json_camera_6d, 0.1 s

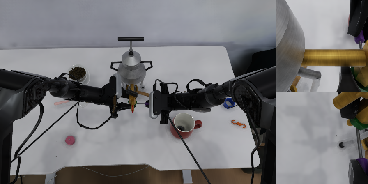R 44 45 802, -65 9 76, 1 -99 12, 11. L -25 37 798, 87 18 47, 8 87 -49, 33. Camera 850, 1 -49 -87
{"right": {"position": [0.044, 0.045, 0.802], "rotation": [-0.761, -0.082, -0.644, 0.006, -0.993, 0.119], "gripper": 0.011}, "left": {"position": [-0.025, 0.037, 0.798], "rotation": [0.494, -0.462, -0.736, 0.079, 0.868, -0.491], "gripper": 0.033}}

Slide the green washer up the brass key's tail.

{"right": {"position": [0.033, 0.044, 0.802], "rotation": [-0.759, -0.078, -0.646, 0.003, -0.993, 0.117], "gripper": 0.000}, "left": {"position": [-0.025, 0.037, 0.798], "rotation": [0.495, -0.462, -0.736, 0.079, 0.868, -0.491], "gripper": 0.000}}
